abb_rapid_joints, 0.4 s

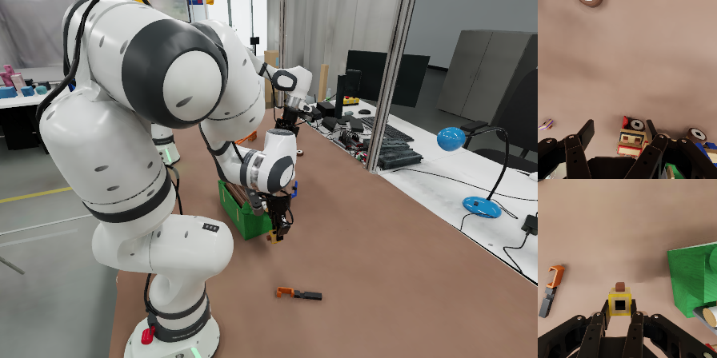R joints 63 -16 -36 -163 -18 148 -135, 310 -347 103, 0 0 -100, 3 100 0, 32. L joints -28 38 0 -78 -10 101 -40, 561 196 158, -31 -4 -95, 28 -96 -5, 76. Camera 53 -936 716, 30 79 -53, 93 -36 0
T_ROB_R: MoveAbsJ [62.5,-16.2,-36.4,-162.5,-17.6,148.3,-135.4], vmax, fine, tool0;
T_ROB_R: g_MoveTo 31.8;
T_ROB_L: MoveAbsJ [-27.6,38.2,0.1,-78.2,-10.0,101.0,-40.4], vmax, fine, tool0;
T_ROB_L: g_MoveTo 75.8;

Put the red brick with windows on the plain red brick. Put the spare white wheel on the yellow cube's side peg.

T_ROB_R: g_MoveTo 0.4;
T_ROB_L: MoveAbsJ [-26.2,40.4,2.4,-77.4,-8.6,107.2,-38.5], vmax, fine, tool0;
T_ROB_L: g_MoveTo 75.6;
